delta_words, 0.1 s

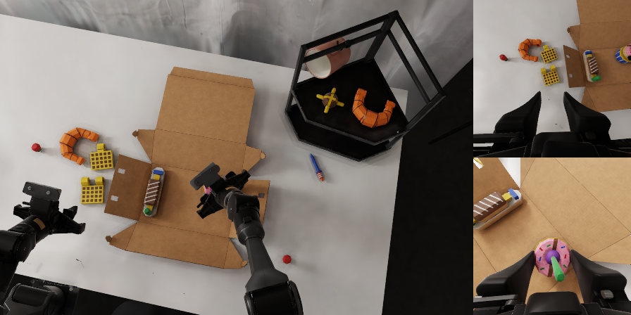R -56 1219 266, -30 87 38, 74 -4 67, 65. L -416 1110 193, 14 86 48, 96 0 -28, 43. Camera 1272, 0 96 28, 100 0 0

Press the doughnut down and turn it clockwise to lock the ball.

R right 1 down 5 near 1 cw 3 close 40 L right 0 tipaway 0 close 1
